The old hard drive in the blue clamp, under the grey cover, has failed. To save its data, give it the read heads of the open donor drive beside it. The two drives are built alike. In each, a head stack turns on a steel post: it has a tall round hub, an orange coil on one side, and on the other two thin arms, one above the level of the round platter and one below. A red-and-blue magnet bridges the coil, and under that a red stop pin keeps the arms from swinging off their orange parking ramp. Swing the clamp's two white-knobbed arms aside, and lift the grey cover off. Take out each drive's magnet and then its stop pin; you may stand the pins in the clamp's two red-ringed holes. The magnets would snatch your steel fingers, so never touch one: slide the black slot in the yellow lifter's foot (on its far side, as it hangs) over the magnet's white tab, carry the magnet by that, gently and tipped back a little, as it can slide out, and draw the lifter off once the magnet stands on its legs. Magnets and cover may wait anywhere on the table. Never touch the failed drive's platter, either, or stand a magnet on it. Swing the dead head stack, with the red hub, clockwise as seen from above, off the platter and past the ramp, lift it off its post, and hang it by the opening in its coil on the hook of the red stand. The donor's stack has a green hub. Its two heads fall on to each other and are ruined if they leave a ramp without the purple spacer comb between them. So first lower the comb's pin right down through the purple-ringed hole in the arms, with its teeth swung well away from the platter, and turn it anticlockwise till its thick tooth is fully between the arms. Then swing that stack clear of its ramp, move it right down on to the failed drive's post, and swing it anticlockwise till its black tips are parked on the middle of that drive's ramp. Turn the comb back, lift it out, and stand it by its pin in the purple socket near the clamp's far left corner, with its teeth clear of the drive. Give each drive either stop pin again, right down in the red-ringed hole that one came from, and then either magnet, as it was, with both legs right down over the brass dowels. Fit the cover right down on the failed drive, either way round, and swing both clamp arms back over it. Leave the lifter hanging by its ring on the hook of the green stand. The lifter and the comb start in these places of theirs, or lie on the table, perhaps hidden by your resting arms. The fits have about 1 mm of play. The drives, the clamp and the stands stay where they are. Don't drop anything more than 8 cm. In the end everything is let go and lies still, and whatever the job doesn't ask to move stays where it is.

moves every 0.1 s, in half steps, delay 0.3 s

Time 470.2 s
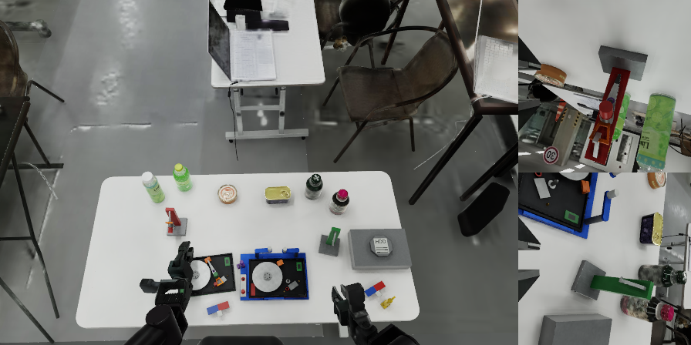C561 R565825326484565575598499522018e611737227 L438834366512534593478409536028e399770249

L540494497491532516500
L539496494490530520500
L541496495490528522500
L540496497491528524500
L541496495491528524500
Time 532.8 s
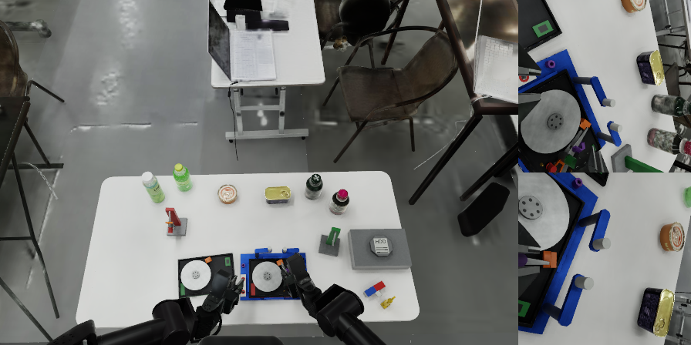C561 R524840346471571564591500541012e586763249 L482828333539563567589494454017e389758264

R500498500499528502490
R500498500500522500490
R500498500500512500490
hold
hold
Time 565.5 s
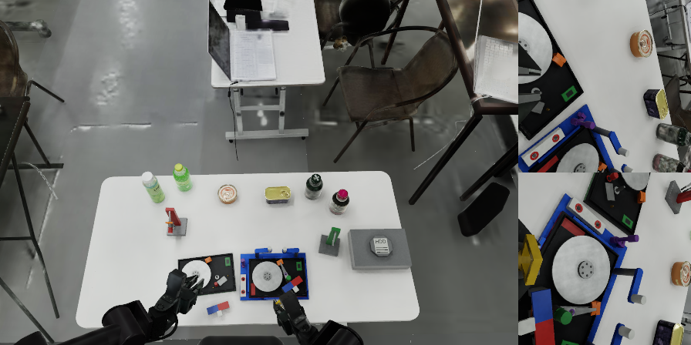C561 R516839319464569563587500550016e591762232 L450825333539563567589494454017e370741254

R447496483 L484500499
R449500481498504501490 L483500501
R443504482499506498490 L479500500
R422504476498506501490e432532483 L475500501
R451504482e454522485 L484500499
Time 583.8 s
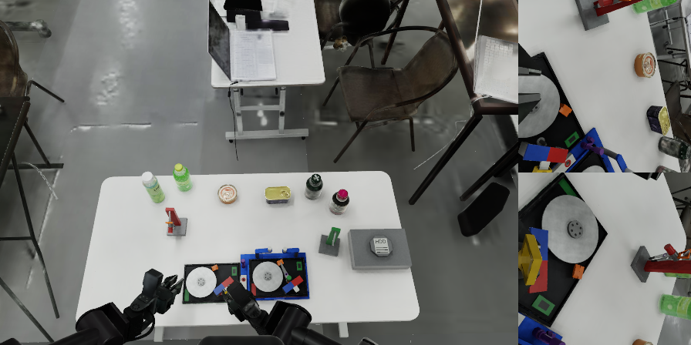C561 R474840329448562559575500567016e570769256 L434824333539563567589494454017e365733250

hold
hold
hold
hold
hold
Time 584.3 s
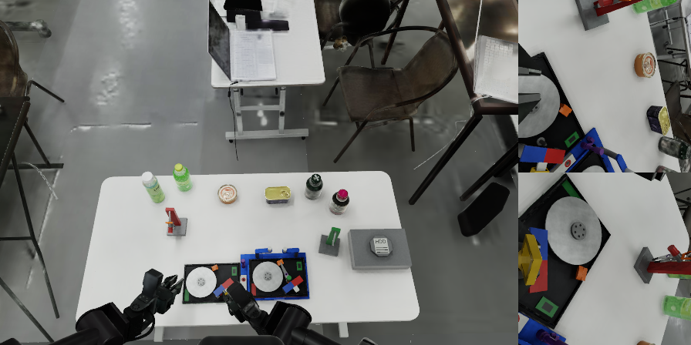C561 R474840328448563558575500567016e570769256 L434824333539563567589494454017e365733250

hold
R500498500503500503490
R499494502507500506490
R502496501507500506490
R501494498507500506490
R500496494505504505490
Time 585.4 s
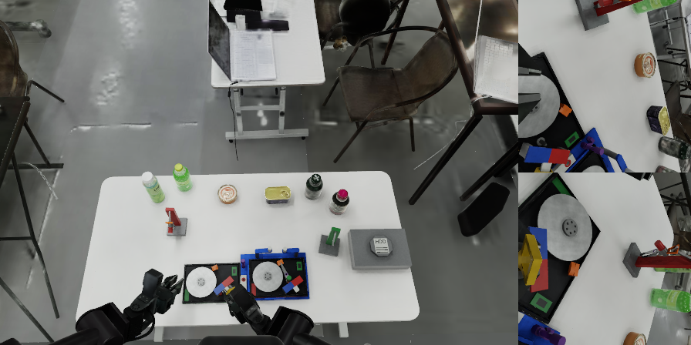C561 R475839328448557564577500563016e571770252 L434824333539563567589494454017e365733250

R496500491501508502490
R497500495
hold
R498496499
hold
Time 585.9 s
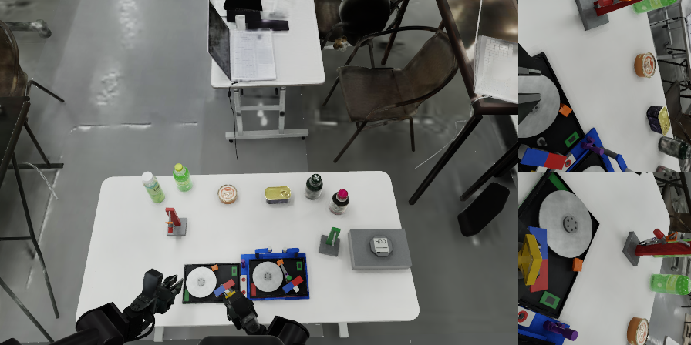C561 R475839326454555570583500555016e568772248 L434824333539563567589494454017e365733250

hold
hold
hold
R500500500
R502504501
R502504501
R501504498
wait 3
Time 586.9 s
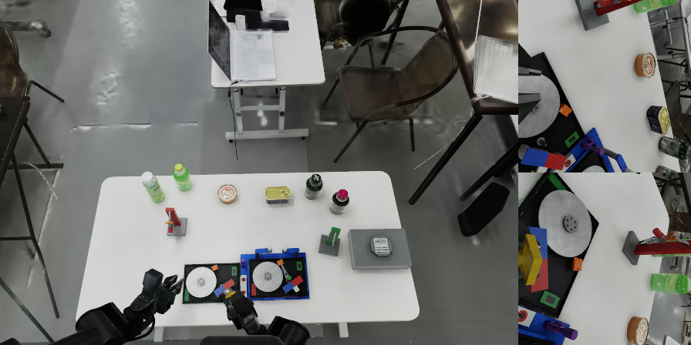C561 R475839326454555570583500555016e568772248 L434824333539563567589494454017e365733250

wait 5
R501502498
R501504496
R502506494
R504506493
R504504495
R502502499
hold
hold
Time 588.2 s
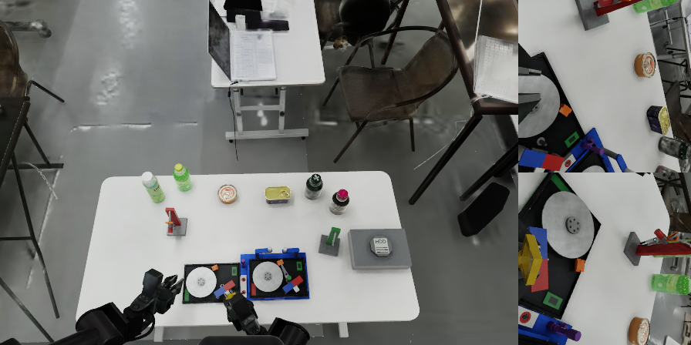C561 R475840325454555570583500555016e568772247 L434824333539563567589494454017e365733250

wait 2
R502504501502500501490
R502506501
R501508498
R497508497501500502490
R496506499495500496490
R496506501486498490490
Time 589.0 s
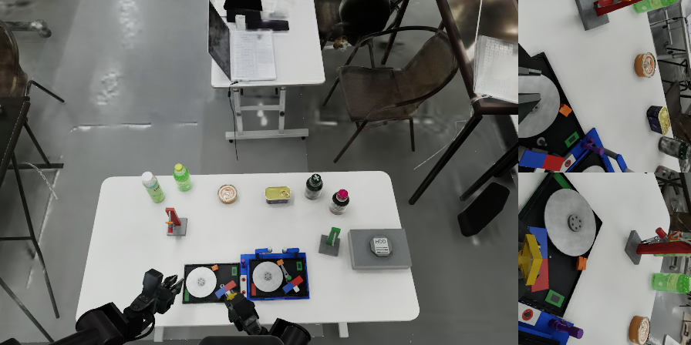C561 R476841325454554570583500555016e568772247 L434824333539563567589494454017e365733250

R491494510486498492490
R494490515488498492490
R495492509493500494490
R496490507
R498496501
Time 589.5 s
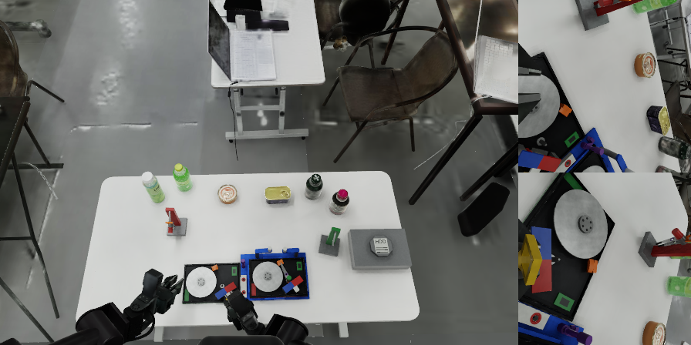C561 R475843324456563564583500556016e568772250 L434824333539563567589494454017e365733250

hold
hold
R501498498
R504498495498500499490
R507500491
R507500491496500499490
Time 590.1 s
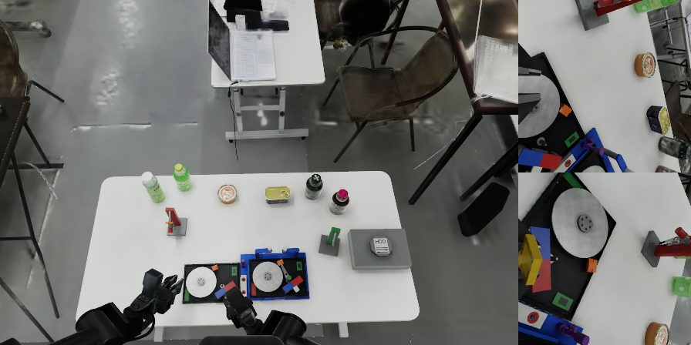C561 R475842325458564564583499556016e567772251 L434824333539563567589494454017e365733250

R508502488
R510500488497500497490
R509502490
R507500491
R510500488496500499490
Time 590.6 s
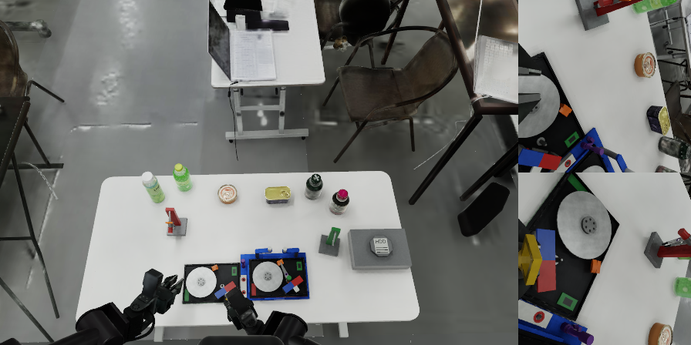C561 R476842323458566562583499556016e569771251 L434824333539563567589494454017e365733250

R510500488
R505500495
hold
hold
hold
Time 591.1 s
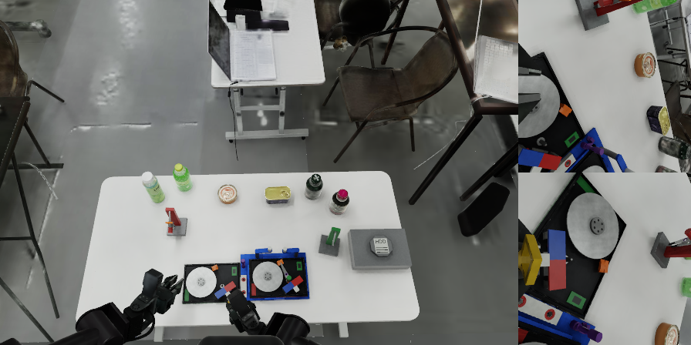C561 R478842321459568560582500557016e571771250 L434824333539563567589494454017e365733250

L514510508497516503495
L529518516495532505495
L533516530496538505500
L532516534496538507500
L532518532495536509500
L535516531495534511500
L536518529492536514500
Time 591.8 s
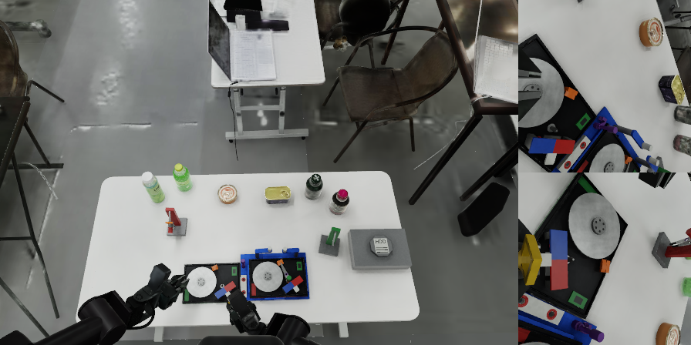C561 R478842321459568560582500557016e571771250 L439829335550568554576495435013e368736255

L537516531492536514500
L536516533493534517500
L535518531493532519500
L537518529492532521500
L537518529494532521500
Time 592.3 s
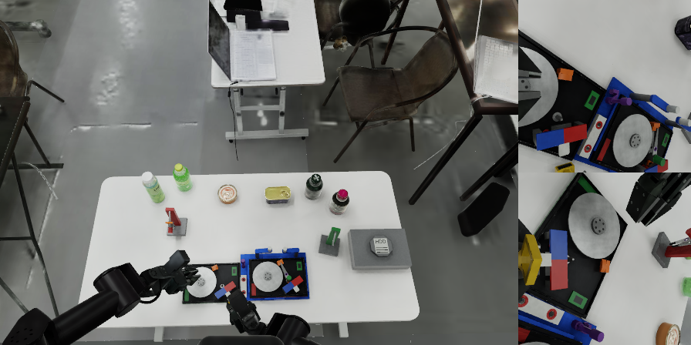C561 R478842321459568560582500557016e571771250 L447835340556577530551496414013e376741267

L537518529495528524500
L536520529494526527500
L539518530496526530500
L539518530495526532500
L536518527498520530500
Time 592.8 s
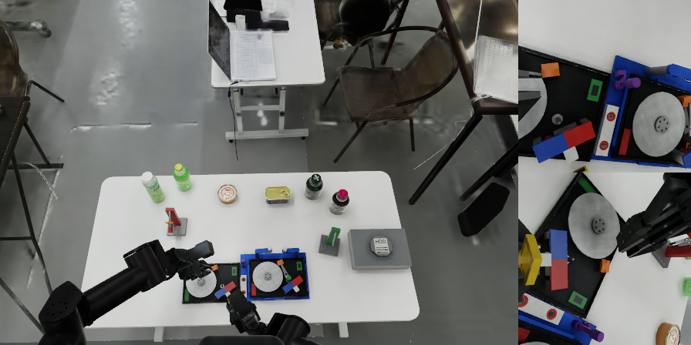C561 R478842321459568560582500557016e571771250 L455841346544589510527497404013e390743282

L530516525501512527500e582508534
L524512519502508523500e571508522
L518506509501504513500
L512506508499504510500
L507508510501504513500
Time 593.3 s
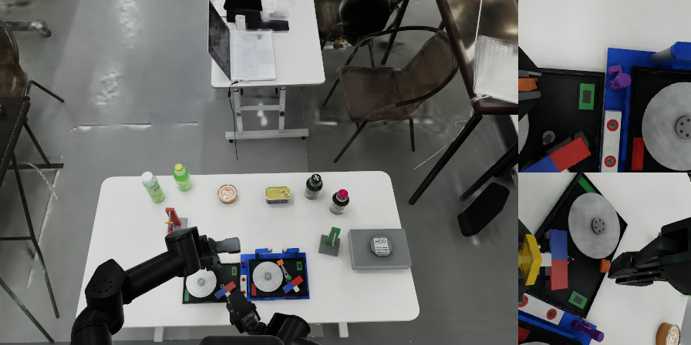C561 R478842321459568560582500557016e571771250 L463846352520598502511499401013e410744295

L516506509501506513500
L514506508501504513500
L511506512501504511500
L512506510501504511500
L509504507502504509500
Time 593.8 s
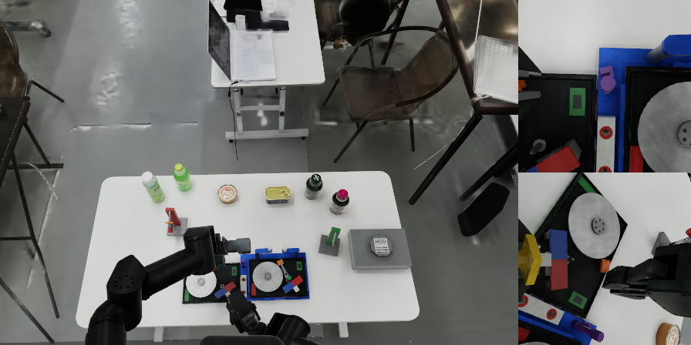C561 R478842321459568560582500557016e571771250 L466848354510600501507500400013e421744297

L507500504
hold
hold
hold
hold
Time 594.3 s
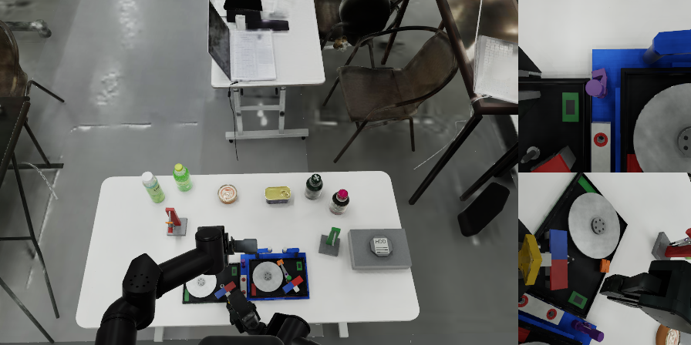C561 R478842321459568560582500557016e571771250 L468849355503600501505501400013e428745298

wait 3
L500508500504500501500
L500516500508500500500
L501522496510500501500
L499520496508498500500
L499512496
L499506496
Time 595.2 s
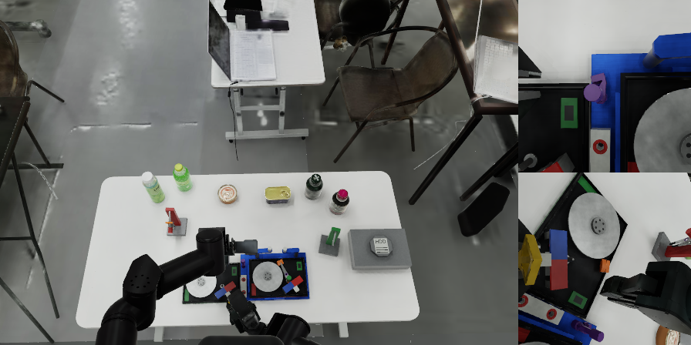C561 R478842321459568560582500557016e571771250 L468851356502600506504506400013e428745298

hold
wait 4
L500504500
L500508500
L500512500
L502512501
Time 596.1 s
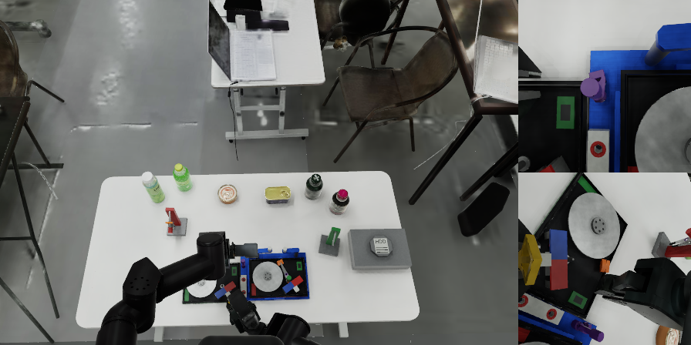C561 R478842321459568560582500557016e571771250 L468853356502600508505508400013e428747296

L502510501
L502508499
L502506499500502500487
L500504500500502500487
L500502500500500500494
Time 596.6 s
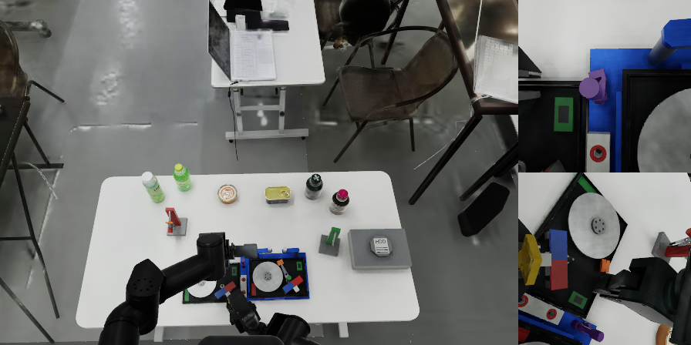C561 R478842321459568560582500557016e571771250 L468855356502600509505508400013e429748296

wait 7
L498500501
L497500503
L495500505
L494500507502498501499
L491500510502496501499
L486500513
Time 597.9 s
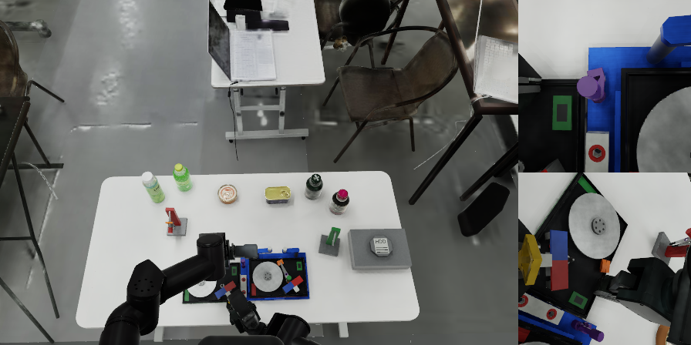C561 R478842321459568560582500557016e571771250 L468855356503600508505508400002e430748296

L485500515499496502499
L485500515499494502499
L483500516
L484500514502496501499
L484500514501496502499
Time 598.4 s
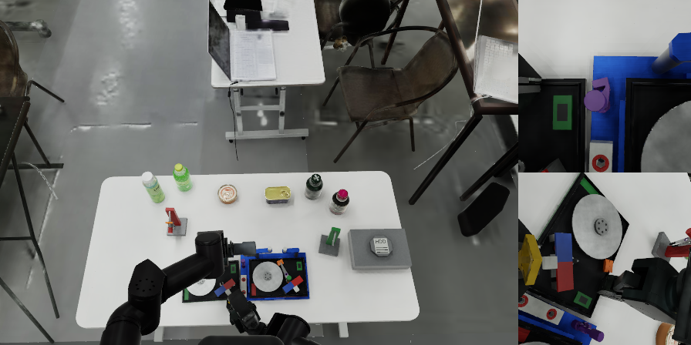C561 R478842321459568560582500557016e571771250 L467855358503600508507508401002e431748296

L483500516499494502499
L484500514
L484500514502496501499
L487500509
L487500511501496502499
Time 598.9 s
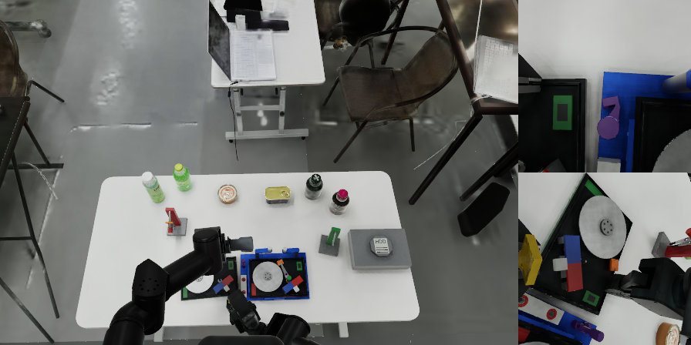C561 R478842321459568560582500557016e571771250 L464855361502600508511508401002e433748296

L484500512
L487500509
L493500504
L495500503
L495500503
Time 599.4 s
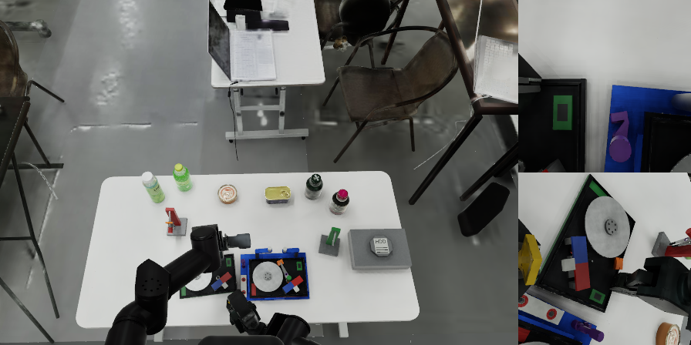C561 R478842321459568560582500557016e571771250 L462855363502600509513509401002e435748296

L495500503
L495500503
L495500503
L495500503
L496500501
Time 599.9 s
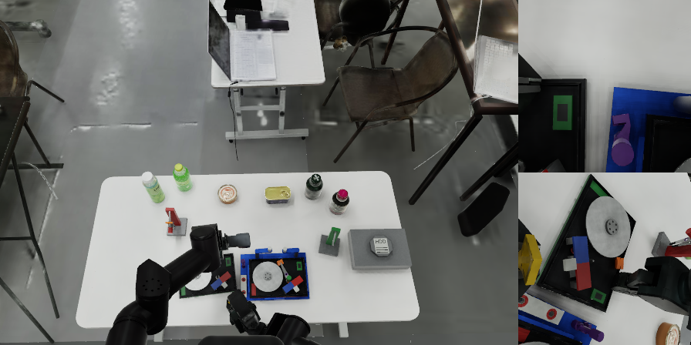C561 R478842321459568560582500557016e571771250 L462855363502600509513509401002e435748296

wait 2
L498500499500498500514
L498500499500498500512
L500500500499500498509
L506500500
hold
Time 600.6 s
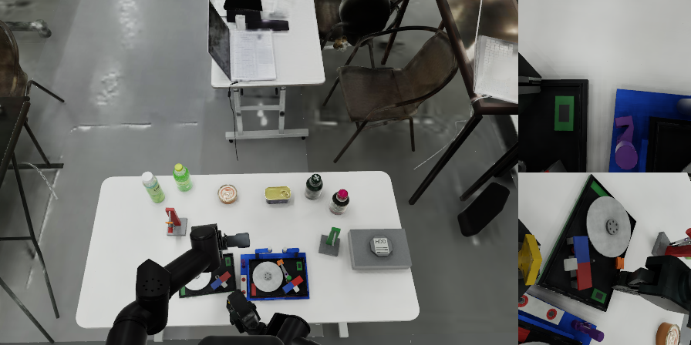C561 R478842321459568560582500557016e571771250 L460855364501600509514509401007e435748296

L505500497
L505500497
hold
hold
hold
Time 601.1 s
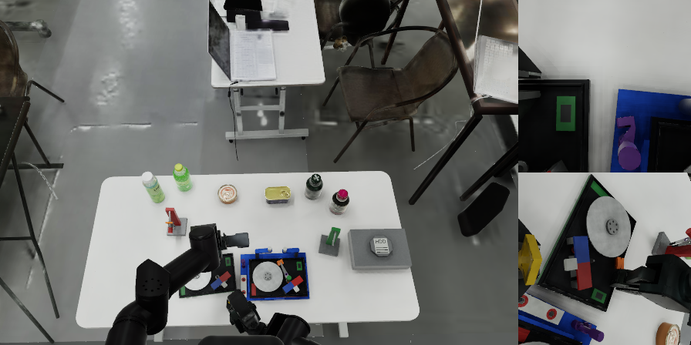C561 R478842321459568560582500557016e571771250 L461855363502600509514509401012e435748296

hold
R523486513500508500490 L500482500
R549474524500516500490 L500464500
R540478522500512500490 L502466507
R540478520500510500490 L505464505
R550470522498514499490 L502458501
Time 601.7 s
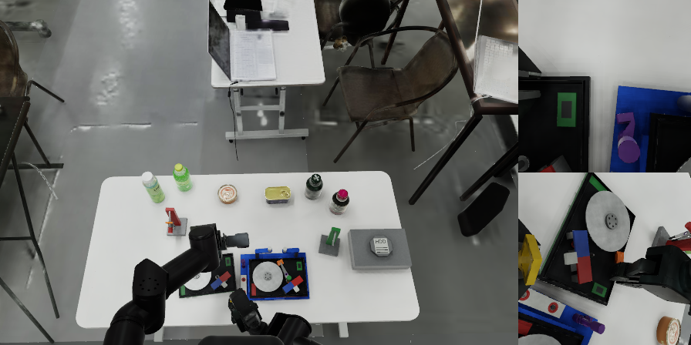C561 R481841322461568562585500553016e572770250 L460854363502600508514508401012e433747296

R542476520500512500490 L503466505
R538476521500512500490 L485476494506488493500
R550474522500516500490 L467480476512478487500
R540478522502510501490 L466486480508482488500
R540484520500510500490 L472488475506482485500
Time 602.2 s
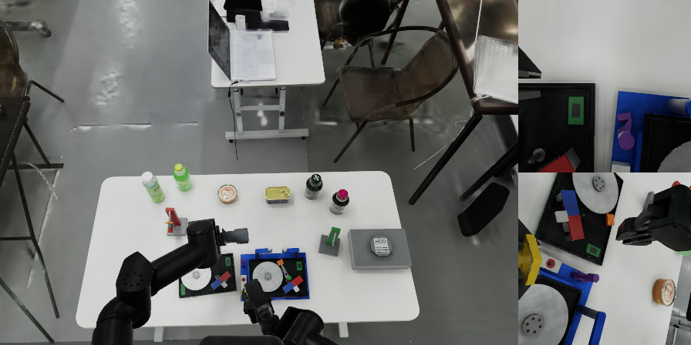C561 R493835327469569565590500543016e578768248 L460845363503599510516509402012e423743298

R551482525498516501490 L468482474511478482500
R542484522500512500490 L469488477507484490500
R542488520500510500490 L474488476507482490500
R554490524499514502490 L470482473511476482500
R545490523502512501490e508498488 L465490478507482490500
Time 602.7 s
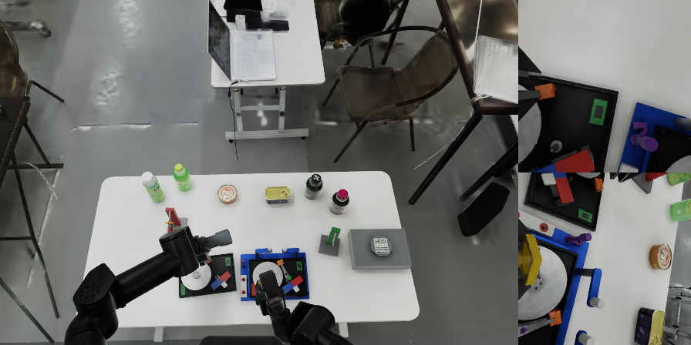C561 R505831333477569568595500532016e583765247 L451841358511597520535515407012e403745291

R544496521500512500490e503500488 L469490477507484490500e455516448
R552498523498516499490 L472482475511478482500e448516435
R543498523500512500490 L465492476508480488500
R545500523500512500490 L468490474507482490500
R557502527498514499490 L468482472511478484500
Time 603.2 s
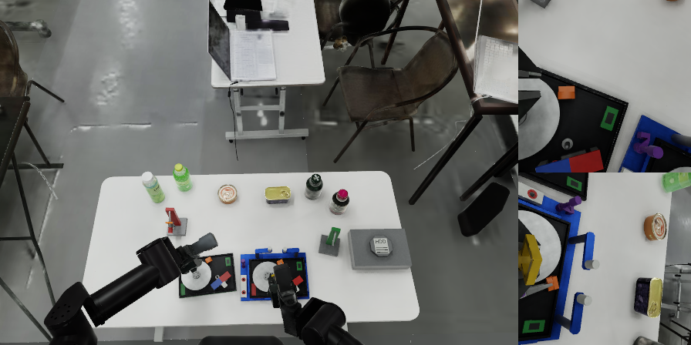C561 R516829338484570570598500522016e586764245 L444837354518593531552518416012e391747280

R548500522500512500490 L467490478507482490500
R547500524500512500490 L468492474508482488500
R555504526500516500490 L468482474511478482500
R547500524501512498490 L465492476507484491500
R546504521500512500490 L468490474507482490500
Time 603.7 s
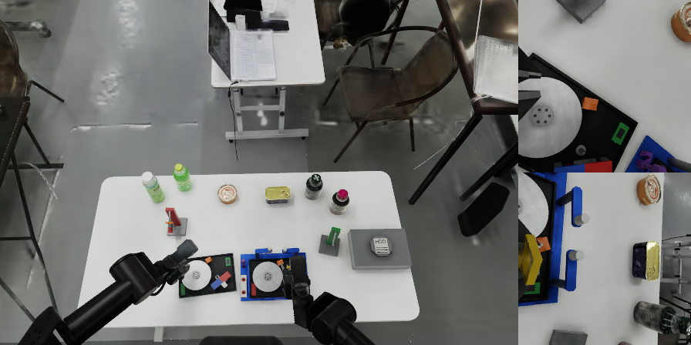C561 R528829344492570571599500511016e588763245 L436834348522588542568517429012e380747266

R557508527498516499490 L466482474511476482500
R545504523500512500490 L463492475507484491500
R543506525500512500490 L468494472507484491500
R553512527499516502490 L466482474511476484500
R542508522500512500490 L466494474505482489500
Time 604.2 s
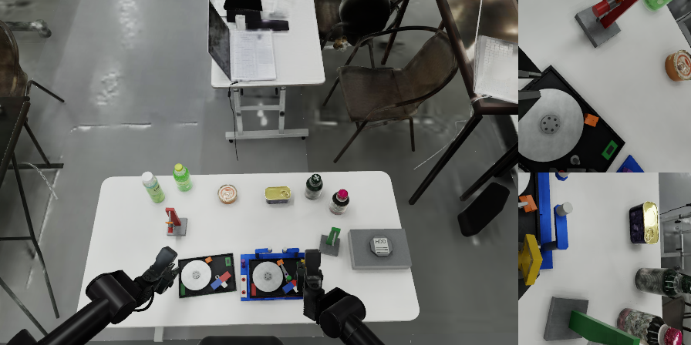C561 R541831350501570571600500498016e588762245 L427830343524581554582513444012e371743254

R537508523500510500490 L472496473505486491500
R539510524500512500490e487508503 L473488478510482488500
R543508525500512500490e487508503 L468492474507482490500
R521506512499506502490 L483500479502492494500
R518506509500506500490 L487498486503494497500
